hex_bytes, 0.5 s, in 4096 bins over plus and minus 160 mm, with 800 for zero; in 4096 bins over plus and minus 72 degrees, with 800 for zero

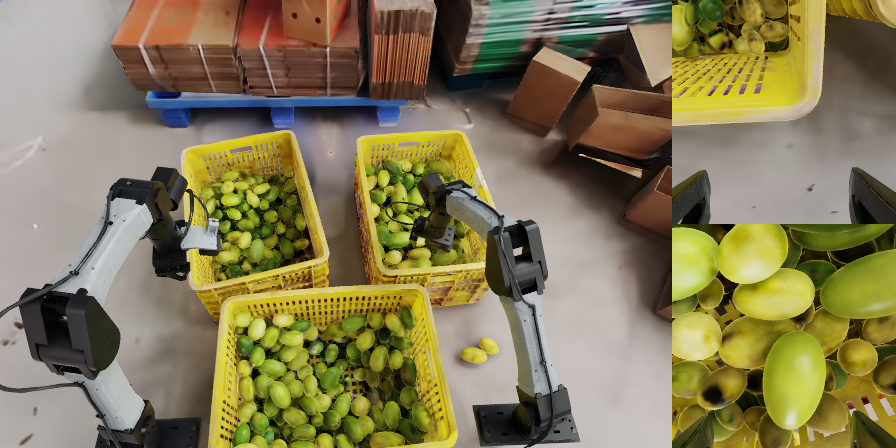R 273 994 569, -4 100 -1, 94 3 -34, 66. L -332 808 418, -1 100 -1, 21 -1 -98, 70. Camera 1163, 1 84 54, 100 -2 0

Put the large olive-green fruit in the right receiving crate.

79380432B81A8958FD1498008008008008008004A0
